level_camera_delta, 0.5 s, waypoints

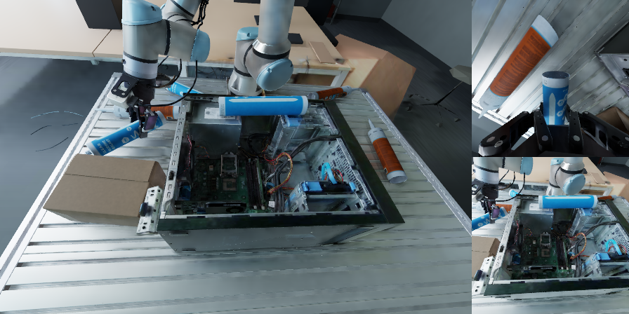R -258 438 413, -24 94 -25, 72 0 -69, 48. Camera 486, 8 80 60, 100 -10 0

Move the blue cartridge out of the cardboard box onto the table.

R491506499500554500488
